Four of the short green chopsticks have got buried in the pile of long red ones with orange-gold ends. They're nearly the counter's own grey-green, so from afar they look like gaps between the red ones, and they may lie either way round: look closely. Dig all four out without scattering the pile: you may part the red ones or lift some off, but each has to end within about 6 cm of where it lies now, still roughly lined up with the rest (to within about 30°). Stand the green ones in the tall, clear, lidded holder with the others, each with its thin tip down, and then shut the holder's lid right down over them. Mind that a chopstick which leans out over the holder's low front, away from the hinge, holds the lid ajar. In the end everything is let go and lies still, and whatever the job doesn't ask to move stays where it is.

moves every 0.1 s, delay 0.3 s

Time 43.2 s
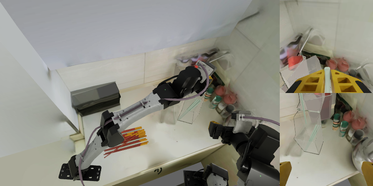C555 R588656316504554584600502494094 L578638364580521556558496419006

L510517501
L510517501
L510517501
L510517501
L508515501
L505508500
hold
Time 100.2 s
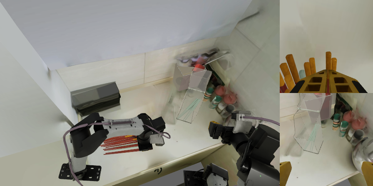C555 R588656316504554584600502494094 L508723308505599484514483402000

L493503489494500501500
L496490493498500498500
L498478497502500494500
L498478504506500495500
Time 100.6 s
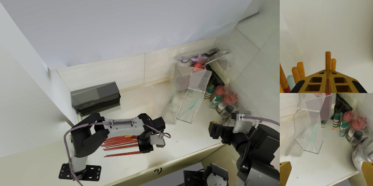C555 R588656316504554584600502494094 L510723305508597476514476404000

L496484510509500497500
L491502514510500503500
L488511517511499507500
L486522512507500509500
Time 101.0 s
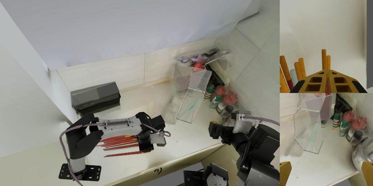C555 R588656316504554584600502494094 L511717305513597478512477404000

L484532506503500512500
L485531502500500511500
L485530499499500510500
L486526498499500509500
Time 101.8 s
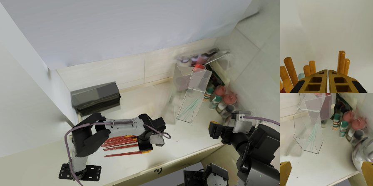C555 R588656316504554584600502494094 L508724309504599484514484402000

L492503501502500502500
L492502504504500502514
L491501506505501502509
L491501507506500502505
L491501510507500503505
L490501511508500503507
L491501510507500503500
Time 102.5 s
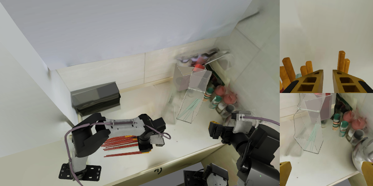C555 R588656316504554584600502494094 L508724309504599485514485402010

L491501508506500502500
L492501506505500502500
L492501505504500502500
L492501504503500501500
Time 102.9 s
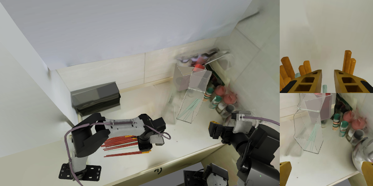C555 R588656316504554584600502494094 L508724310503599489514488402015

L492501504503500501500
L492501504503500501500
L492501503503500502500
L492501503503500502500
L492501503503500501500
L492501504503500501500
L492501503503500502500
L492501503503500502500
L492501503503500502500
L492501503503500502500
L488502503501500503500
L484503502500500505500
L480502500499501507500
L477500499497501508500
L477500500497501508500
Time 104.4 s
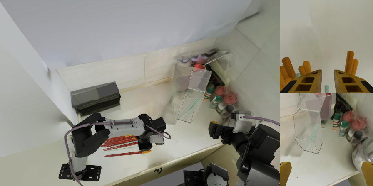C555 R588656316504554584600502494094 L508724311503599490514490402015

L479500503497502507500
L485500504498502505500
L490504504499502504500
L493508503499502503500
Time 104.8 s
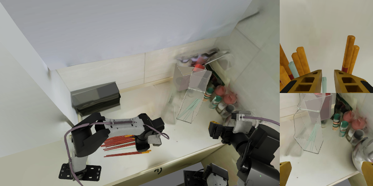C555 R588656316504554584600502494094 L503724310495599486516487402015

L492511502499502504500
L491513502498502505500
L491512502498502505500
L491513502498502505500
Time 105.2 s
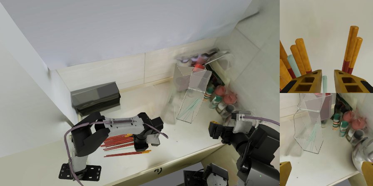C555 R588656316504554584600502494094 L501724310492599485516486402015

L491514501498501505500
L490513501499501504500
L491512502499501504500
L490512501499501504485
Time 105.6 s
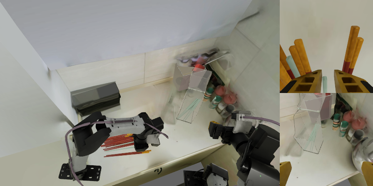C555 R588656316504554584600502494094 L501724310491598484515486402015

L490512501499501504485
L491511501499501504500
L491511501499501504500
L491511501499501503500
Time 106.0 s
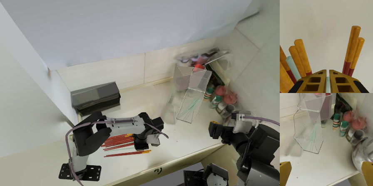C555 R588656316504554584600502494094 L501724310491598484515486402003

L491511501499501503500
L491511501499501504500
L491511501499501504500
L491511501499501504500
L491511501499501503500
L491511501499501503500
L491511501499501504500
L491511501499501504500
L491511501499501503500
L491510501499501503500
L491510501499501504500
L491511501499501504500
L491511501499501503500
L491511501499501503500
L498499502500500500514
L504487502502500496509
L507479504504500493512
L508472507507500491506
L504473507510500488509
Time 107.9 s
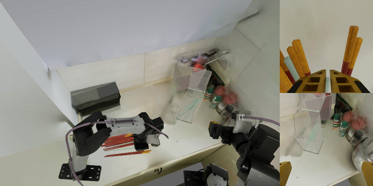C555 R588656316504554584600502494094 L501724309491598483515484402007

L499479505512500488506
L489489501513500491510
L482497498512499494508
L484499498510499496500
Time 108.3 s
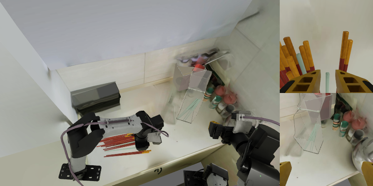C555 R588656316504554584600502494094 L504718311502599488514488402020

L486501498507499499500
L488504499505499501500
L488507499504499502500
L489505499503499501500
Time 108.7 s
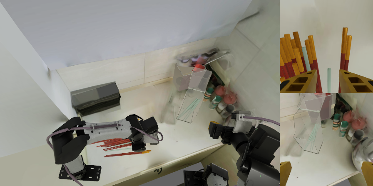C555 R588656316504554584600502494094 L502716311512599498513497401028

L491502499503499501500
L493500499
L494499500
L494499500
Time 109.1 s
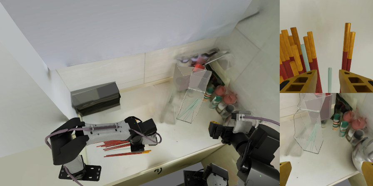C555 R588656316504554584600502494094 L500718311511599500513499401028

L494499500
L494499500
L494499500
L495499500
L497499500
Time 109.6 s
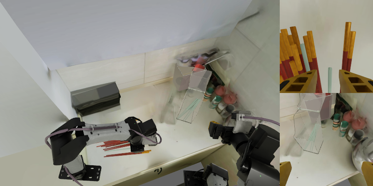C555 R588656316504554584600502494094 L500719311510599501513500401028

hold
hold
hold
L497506497498501503490
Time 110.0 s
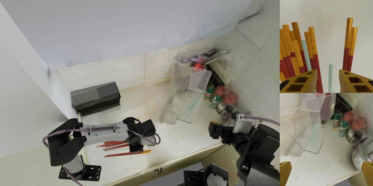C555 R588656316504554584600502494094 L499718311510599503514501401028

L494512494497503505490
L492516493496503507494
L491520492495504509500
L491520493496503509500
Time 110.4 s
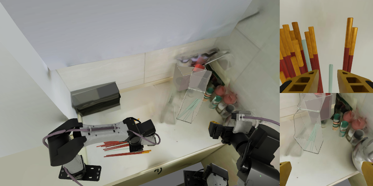C555 R588656316504554584600502494094 L499718311510599503514501401022

L492518494496503508500
L492516495496503507500
L492517496496502507500
L492515496496502507500
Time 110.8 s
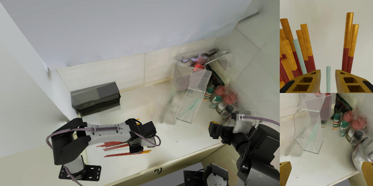C555 R588656316504554584600502494094 L498722309506600501513500401018

L492515496496502507500
L492515496496502507500
L493513496497502506500
L493513497497502506500
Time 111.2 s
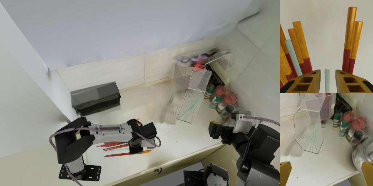C555 R588656316504554584600502494094 L497724309503600500512499401018

L493513497497502506500
L493513496497502506482
L493513496497502506482
L493512496496502505500
L493512496496502505500
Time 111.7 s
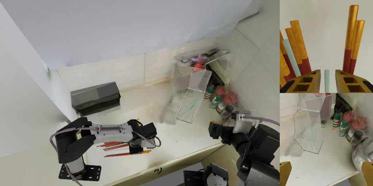C555 R588656316504554584600502494094 L497724309502600500512500401012

L493513496496502505500
L493512495496502505496
L492512495496502506496
L492513495496502506496
L493512496496502505496
L493512496496502505496
L493513496496502505496
L493513495496502505496
L493513495496502506496
L492513495496502506496
L493512496496502505496
L493513496496502505496
L493512496496502505496
L492513495496502506496
L497498498499502500496
L503483501502502495496
L506467502504502489496
L510454504507502485496
L517453512507500484496
L524458519505498485496
